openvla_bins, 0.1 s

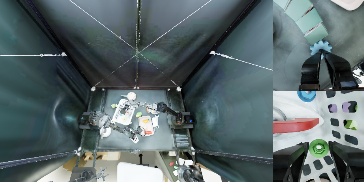R -147 194 1257, -36 34 87, -80 -59 -11, 33. L -44 508 1140, 3 43 90, 62 70 -36, 0. Camera 1269, 2 -44 -90

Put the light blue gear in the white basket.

128 128 129 128 128 128 0 128 128 128 128 128 128 0
